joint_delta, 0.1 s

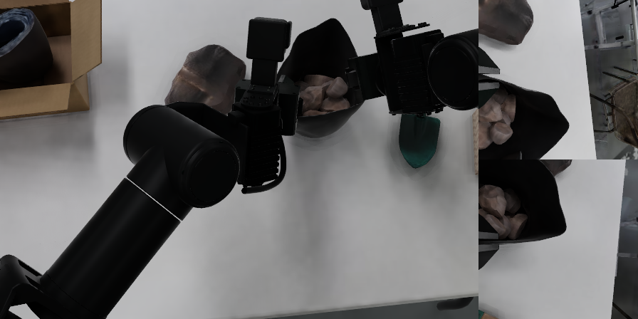R joints -84 -24 99 -53 -113 45 -19, 630 -147 140, 40 15 -91, 23 -97 -6, 5. L joints -51 7 -49 -69 73 45 44, 614 -30 147, 63 -20 -75, -20 -98 9, 9. Camera 217 37 1031, 31 -1 -95, -4 -100 0

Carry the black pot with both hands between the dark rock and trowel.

R507508502513505492511495 L500501489509495489493491
